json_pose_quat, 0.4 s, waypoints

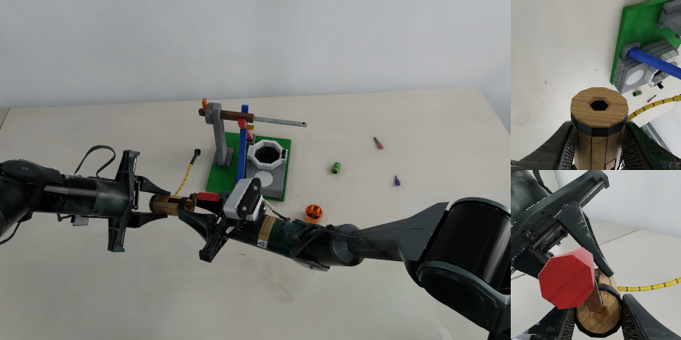R 287 125 182, 41 91 -5, 88 -41 -25, 35. L 300 183 175, 26 -64 -72, 87 -16 46, 35. Camera -2 27 714, 56 -3 -83, -5 -100 0
{"right": {"position": [0.287, 0.125, 0.182], "rotation": [0.443, -0.653, -0.317, -0.526], "gripper": 0.035}, "left": {"position": [0.300, 0.183, 0.175], "rotation": [0.363, 0.757, 0.536, -0.085], "gripper": 0.035}}

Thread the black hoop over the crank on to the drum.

{"right": {"position": [0.287, 0.127, 0.181], "rotation": [0.443, -0.653, -0.321, -0.523], "gripper": 0.024}, "left": {"position": [0.298, 0.180, 0.176], "rotation": [0.363, 0.760, 0.533, -0.086], "gripper": 0.024}}
